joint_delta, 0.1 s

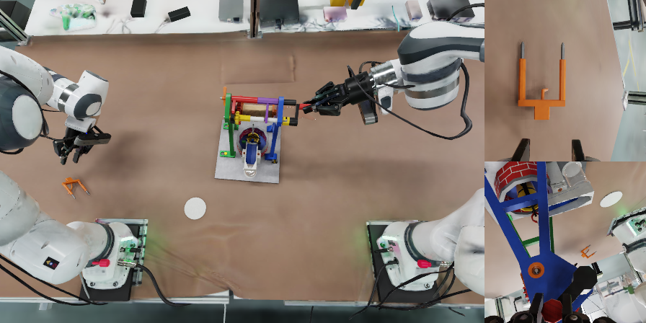R joints 59 -16 -33 -145 73 130 80, 377 -152 302, -8 88 -47, -94 9 33, 18. L joints -28 20 33 -138 27 112 118, 293 704 94, -64 52 -56, -42 37 83, 37. Camera -10 28 930, 33 2 -94, 0 -100 -3

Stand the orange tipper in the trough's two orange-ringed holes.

R500500500500500500500482 L516524490508472519514499
